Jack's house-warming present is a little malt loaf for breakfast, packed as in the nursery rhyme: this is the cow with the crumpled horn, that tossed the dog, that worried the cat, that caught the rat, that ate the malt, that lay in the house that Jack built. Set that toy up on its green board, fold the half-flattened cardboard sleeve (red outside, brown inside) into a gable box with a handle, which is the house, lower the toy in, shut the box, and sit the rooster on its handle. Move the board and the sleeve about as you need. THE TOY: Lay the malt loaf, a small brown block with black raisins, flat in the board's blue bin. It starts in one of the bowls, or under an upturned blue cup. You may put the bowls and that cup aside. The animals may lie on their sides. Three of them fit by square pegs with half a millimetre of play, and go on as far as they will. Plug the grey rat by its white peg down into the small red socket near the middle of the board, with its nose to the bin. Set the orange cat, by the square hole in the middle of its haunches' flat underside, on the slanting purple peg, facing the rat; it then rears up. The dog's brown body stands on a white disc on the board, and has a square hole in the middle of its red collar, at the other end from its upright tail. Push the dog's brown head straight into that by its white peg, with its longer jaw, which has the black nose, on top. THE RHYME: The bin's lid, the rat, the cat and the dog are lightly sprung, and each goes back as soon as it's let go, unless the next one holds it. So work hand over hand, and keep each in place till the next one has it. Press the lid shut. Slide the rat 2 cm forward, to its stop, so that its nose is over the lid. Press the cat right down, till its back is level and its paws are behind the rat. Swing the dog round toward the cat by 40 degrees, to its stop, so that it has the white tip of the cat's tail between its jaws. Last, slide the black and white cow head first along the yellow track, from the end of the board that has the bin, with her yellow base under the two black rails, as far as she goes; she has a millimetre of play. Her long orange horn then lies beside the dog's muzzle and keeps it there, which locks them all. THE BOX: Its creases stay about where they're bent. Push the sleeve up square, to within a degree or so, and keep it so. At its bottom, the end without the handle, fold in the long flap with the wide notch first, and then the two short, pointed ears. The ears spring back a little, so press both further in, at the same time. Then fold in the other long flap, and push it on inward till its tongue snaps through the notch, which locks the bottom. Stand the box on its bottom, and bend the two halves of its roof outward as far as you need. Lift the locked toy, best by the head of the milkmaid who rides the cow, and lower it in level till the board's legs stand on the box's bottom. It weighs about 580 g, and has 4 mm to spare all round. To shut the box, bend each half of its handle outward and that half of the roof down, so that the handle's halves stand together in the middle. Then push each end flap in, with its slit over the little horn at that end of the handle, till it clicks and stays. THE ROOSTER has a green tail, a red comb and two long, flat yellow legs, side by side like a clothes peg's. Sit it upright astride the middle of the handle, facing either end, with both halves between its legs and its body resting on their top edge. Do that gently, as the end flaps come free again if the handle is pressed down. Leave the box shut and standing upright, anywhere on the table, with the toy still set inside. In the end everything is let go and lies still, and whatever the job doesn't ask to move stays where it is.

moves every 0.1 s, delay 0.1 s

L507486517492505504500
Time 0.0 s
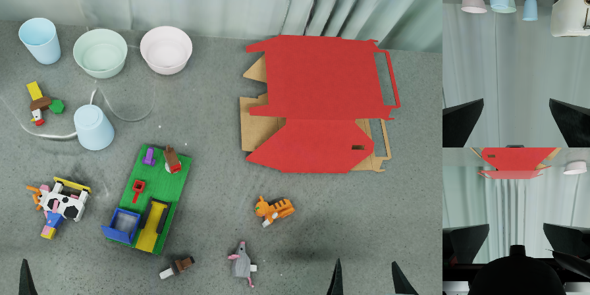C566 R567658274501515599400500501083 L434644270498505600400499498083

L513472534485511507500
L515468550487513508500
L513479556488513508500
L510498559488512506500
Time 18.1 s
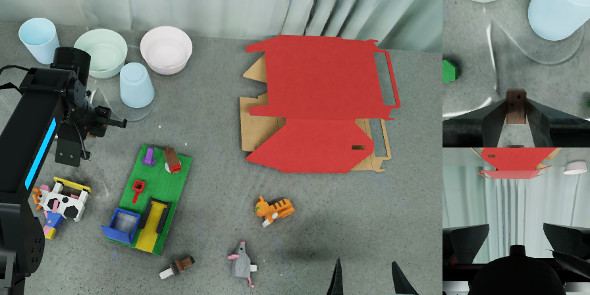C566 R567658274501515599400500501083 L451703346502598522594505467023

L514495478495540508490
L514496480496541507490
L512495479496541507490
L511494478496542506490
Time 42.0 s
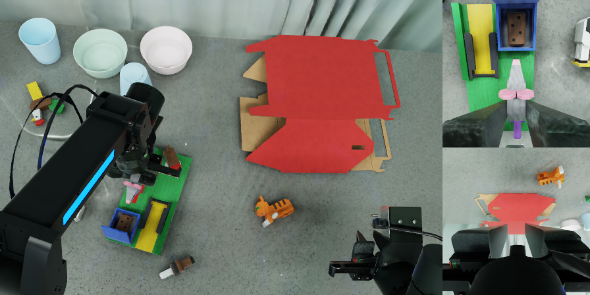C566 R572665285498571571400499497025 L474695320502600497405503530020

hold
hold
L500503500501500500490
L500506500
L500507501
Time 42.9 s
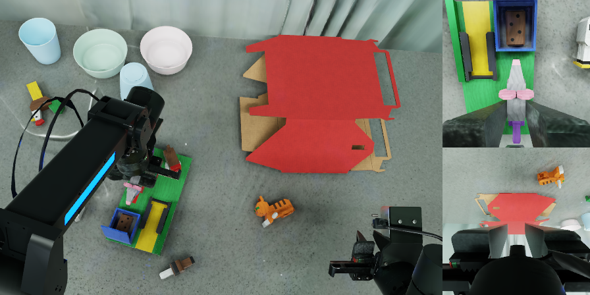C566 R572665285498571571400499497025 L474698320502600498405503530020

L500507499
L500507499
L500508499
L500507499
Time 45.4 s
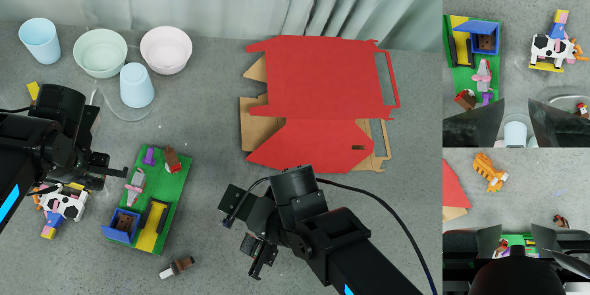C566 R527685291474594522468513406044 L450672311509597524402505517029

R454531479492464491500 L459466473523493496500
R455533474492464491500 L462473466525493498500
R457535471492463492500 L463478462526493499500
R460535469492463492500 L467487458527493501500
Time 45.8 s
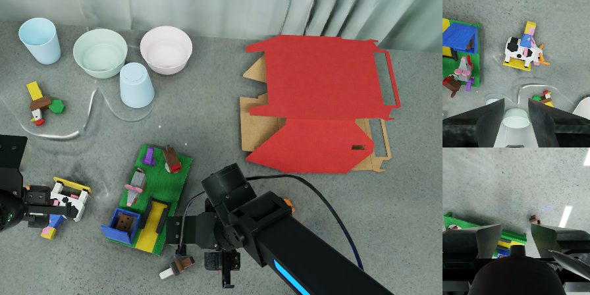C566 R509696285478597503514506401044 L434664295507587549400504507029

R461536467492464492500 L469492457528493503500
R478523475494477495500 L483493476520496503500
R495511485496489497500 L494489497511500502500
R504503495498497498500 L501489507506502500500
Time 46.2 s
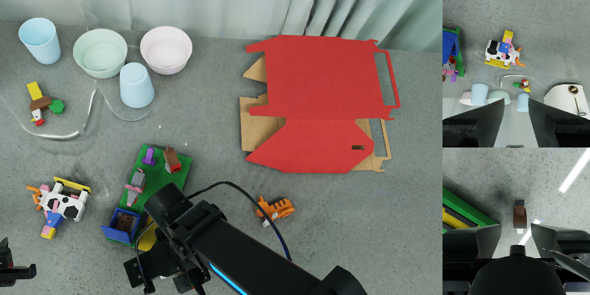C566 R498705278484598492544500410044 L426664282501574567400501500029

R504503497 L501491505504501500500
R503503494498499498500 L501491504504501500500
R503503494497499498500 L500491504504501500500
R503503495 L501493503
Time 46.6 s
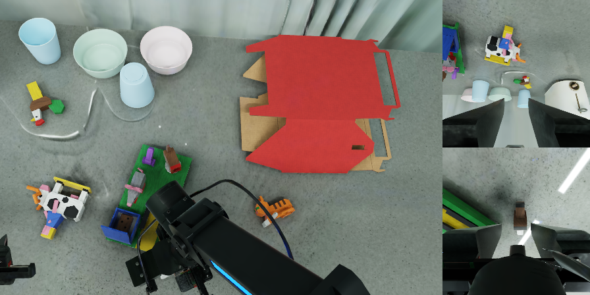C566 R499705278485598492544500410044 L426663283501573568400501501029

R502502497 L500496502
L500497501
hold
hold
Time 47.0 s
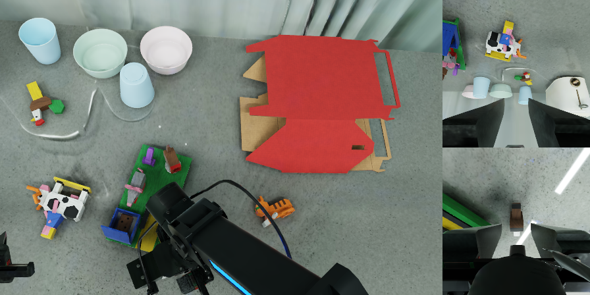C566 R500705278486599490544497410044 L426662283502572570400501502029

hold
hold
R499507499
R498513499
R497515499
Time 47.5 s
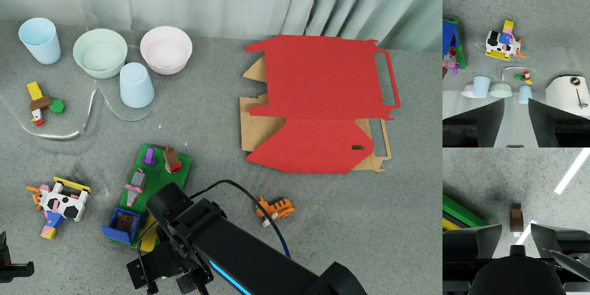C566 R500707278486599490544497410044 L426662283502572570400501502029

R498510498
R499508498
R499508498
R499510497500500500500
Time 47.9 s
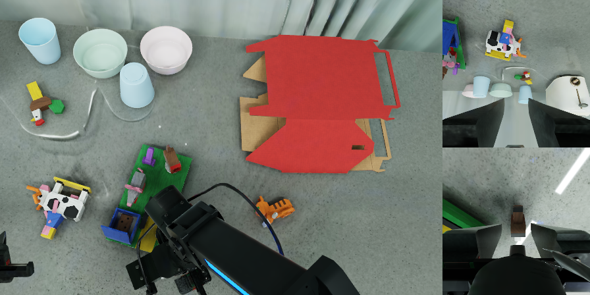C566 R499710278486599490544498410044 L426662283502572570400501502029

R499509497
R499507498
R500506498500500500488
R500506498500500500488
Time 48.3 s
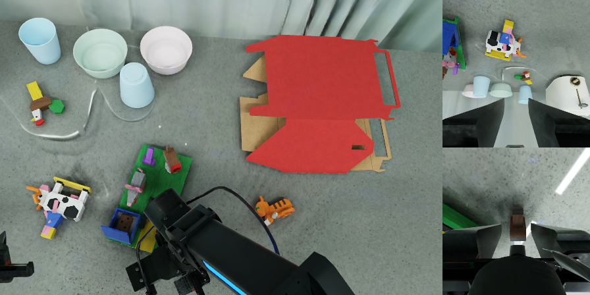C566 R498712277486599490545498411042 L426662283502572570400501502029

R500504498500500500477
R500502498500500500483
R500501498500500500491
R500502498499500500495
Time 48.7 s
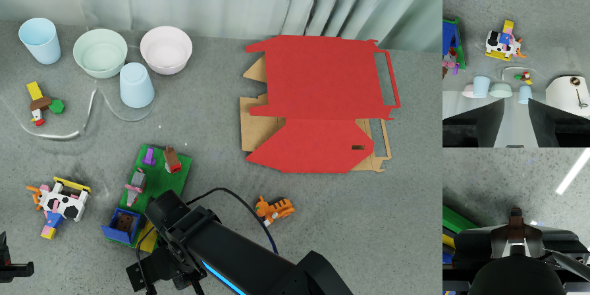C566 R498713277486599491545498411022 L426662283502572570400501502029

R501502498499500500495
R500501498500500500495
R500501498500500500489
R500501498
hold
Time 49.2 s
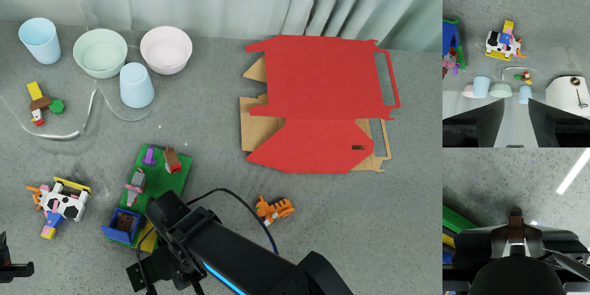C566 R498713277485598491545498411022 L426662283502572570400501502029

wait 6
R500486499
R500470500
R500457511500513499490
R500452524501526499490
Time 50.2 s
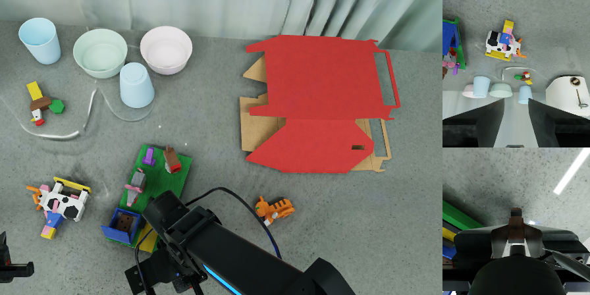C566 R498706276486598490542497409022 L426662283502572570400501502029

R503461530501536497490
R506470532501540496490
R507479532501541496490
R507484534502542497490
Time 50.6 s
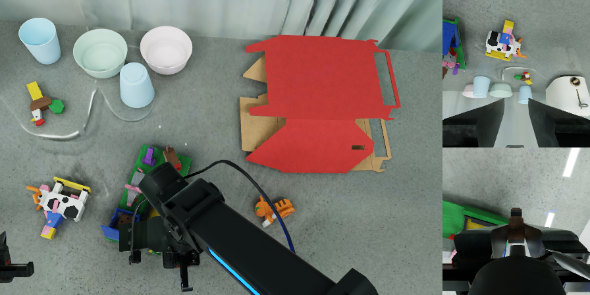C566 R497695284485599495504496400022 L426662283502572570400501502029

R508489534502542498490
R508492534502542499490
R508496534503542499490
R509499535503542499490
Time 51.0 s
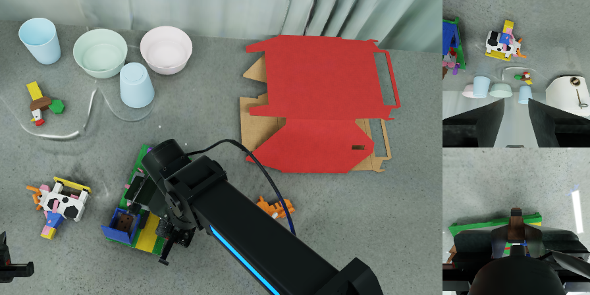C566 R498693294488599503450496414022 L426662283502572570400501502029

R510505535504543500490
R511511535505543501490
R508515534505535501490
R504517534505528501490
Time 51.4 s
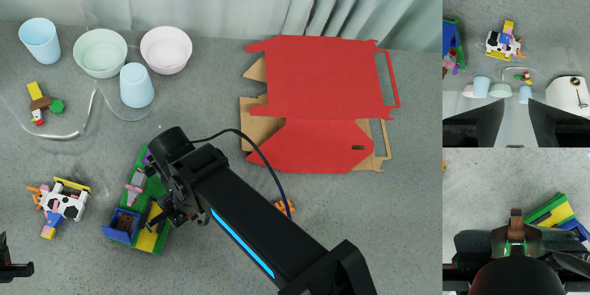C566 R500699303491599509415497447022 L426662283502572570400501502029

R499515532505516500490
R497514530505508500490
R499506522504503499490
R502499516504502499490
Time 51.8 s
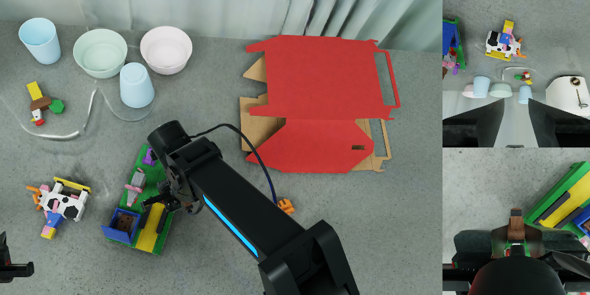C566 R498706309491599511409497458022 L426662283502572570400501502029

R504494512504501499490
R504494510504501499490
R504494510504501499490
R504494510504501499490
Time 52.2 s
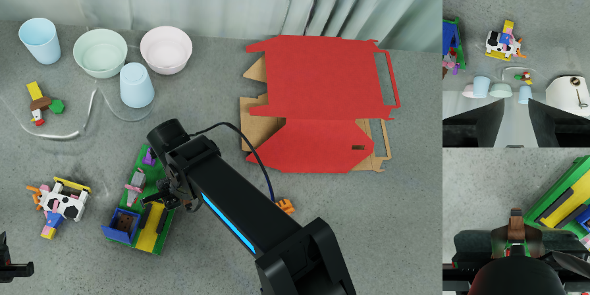C566 R498706310491599511409497459022 L426662283502572570400501502029

R504495509503501499490
R502496506
R501497503
hold
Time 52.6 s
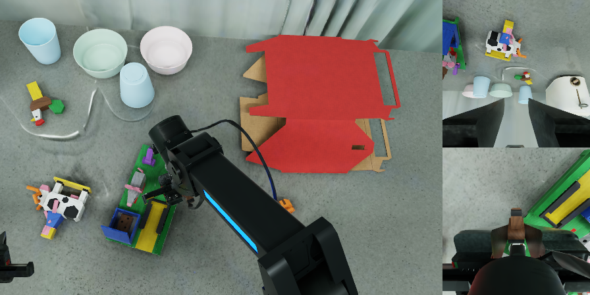C566 R499705313492599514409499459022 L426662283502572570400501502029

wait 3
R498499502
R497497504
R497499505
R498503504
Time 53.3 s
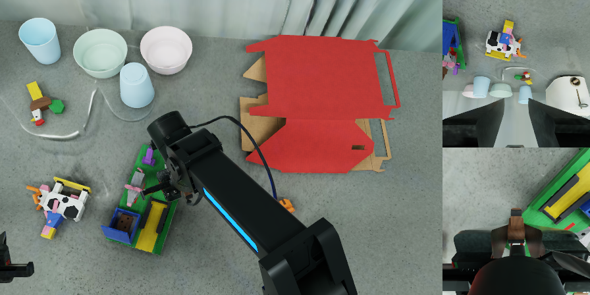C566 R498703314492599514409499459022 L426662283502572570400501502029

R497503504
R497503506
R497502507
R497501507
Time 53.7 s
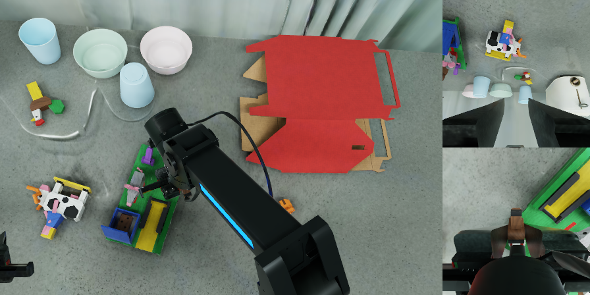C566 R497704316493599513409499459022 L426662283502572570400501502029

R497501508
R497501509
R498501508
R498501507
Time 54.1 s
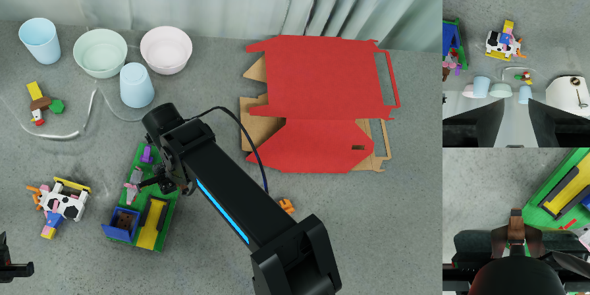C566 R496704318493599513409499459022 L426662283502572570400501502029

R498501508
R498501508
R500501505
R501501503
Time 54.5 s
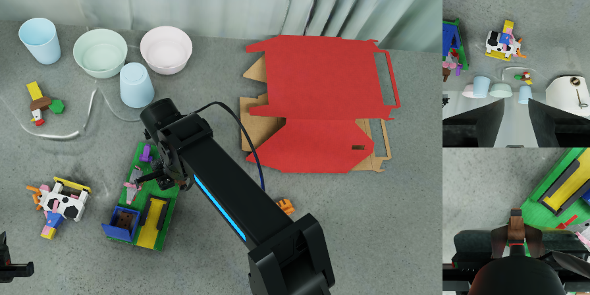C566 R495704319493599513409499459022 L426662283502572570400501502029

R501501503
R501501503
R501501503
R500501502
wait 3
L500474500
L500448500
L500434500
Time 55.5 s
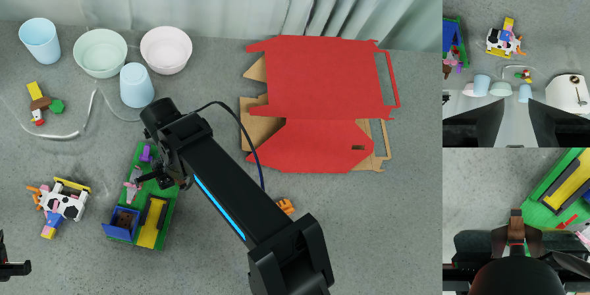C566 R495704320492599514409499459022 L426651284501570571400500501029

L501439496
L508454499496502499495
L515466504497503499495
L512486503497502499479
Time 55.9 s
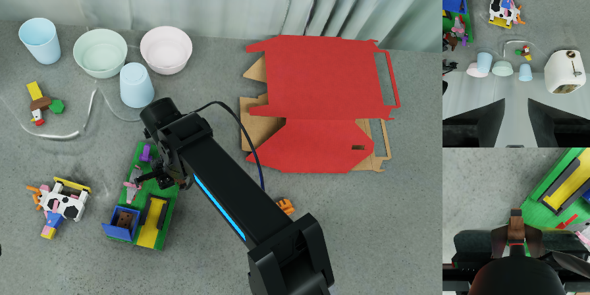C566 R495704320492599514409499459022 L427631285503570571400500504027

L505497501498499500482
L517508508498501500483
L533510517499504500492
L547519519501505500500
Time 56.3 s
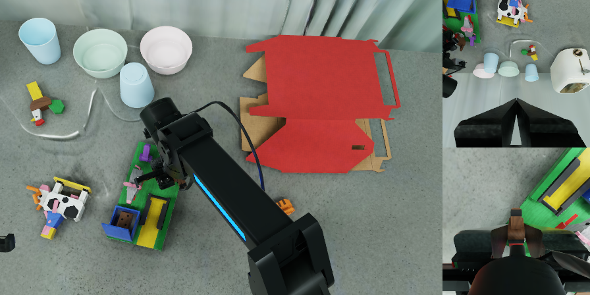C566 R495704320492599514409499459022 L436630289507572569400500509000

L551527517502505501500
L553533509503504500500
L552535504504504499500
L549537497505503499500
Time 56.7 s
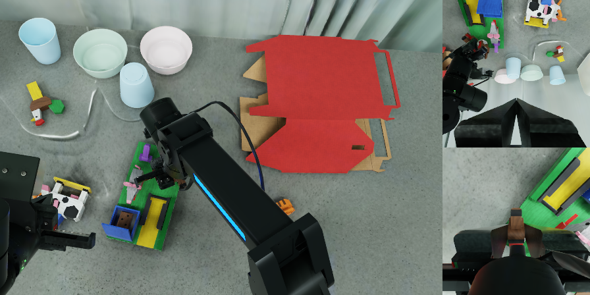C566 R495704320492599514409499459022 L457643292513571569402499519000

L547539494506503498500
L542543490506503498500
L538546488506502497500
L525552492505501497500
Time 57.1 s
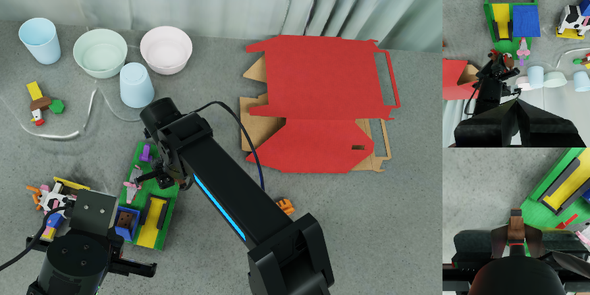C566 R495704320492599514409499459022 L474661287518569570404499526000

L514557498504499497500
L506559502504498498500
L504558504504498498500
L502547506504499497500
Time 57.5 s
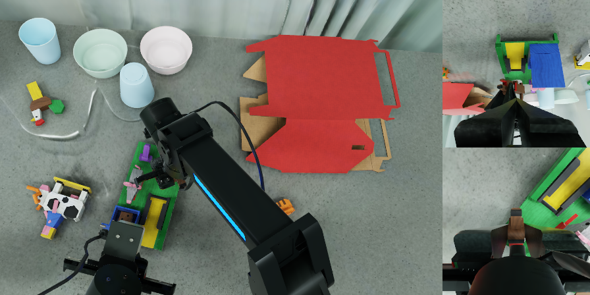C566 R495704320492599514409499459022 L477686285519568570404498527000

L502538507504499497500
L504528515503499498500
L506525521
L505520518
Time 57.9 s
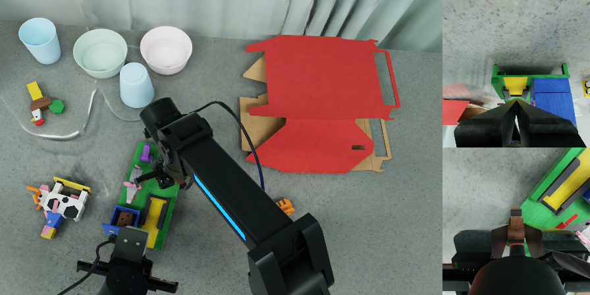C566 R495704320492599514409499459022 L478699288519567572403500526000

L502519510
L500517503
L500516501
L499511499
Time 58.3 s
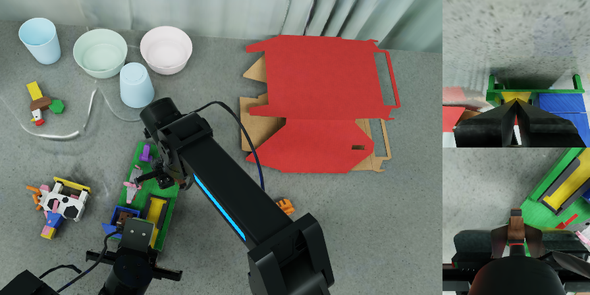C566 R495704320492599514409499459022 L480705293520565574403500525000

L498508496
L496508493
L496508493497500502500
L496508493497500502500
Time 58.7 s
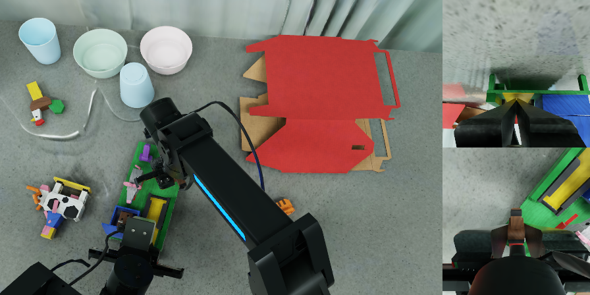C566 R495704320492599514409499459022 L480705294520563575403501525000

L496508493497500502500
L496508493497500502500
L497507494
L498506496
